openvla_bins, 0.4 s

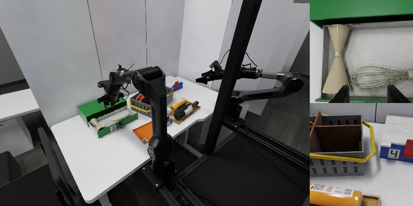R 300 -167 1019, -78 3 63, 55 -43 71, 99. L -259 14 876, -39 60 70, 74 -25 62, 31. Camera 662, 0 -84 -54

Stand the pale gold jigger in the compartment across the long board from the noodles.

128 128 128 128 128 128 254 102 151 145 105 125 125 83
